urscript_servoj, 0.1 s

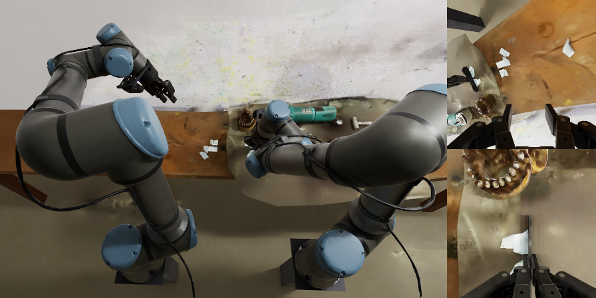R joints -51 -103 -132 -24 91 38, 452 -106 21, 18 12 -98, 1 -99 -12, 5. L joints -70 -100 -97 -84 66 -135, 550 247 204, -6 -42 -90, 38 83 -41, 51. Camera -134 1 953, 52 3 -85, 3 -100 -1
servoj([-0.8958, -1.7913, -2.3003, -0.4175, 1.5861, 0.6690]) # right
rq_move(239) # right
servoj([-1.2198, -1.7534, -1.6949, -1.4713, 1.1555, -2.3517]) # left
rq_move(108) # left

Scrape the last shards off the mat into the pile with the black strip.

servoj([-0.8652, -1.8028, -2.2843, -0.4209, 1.5788, 0.6990]) # right
rq_move(240) # right
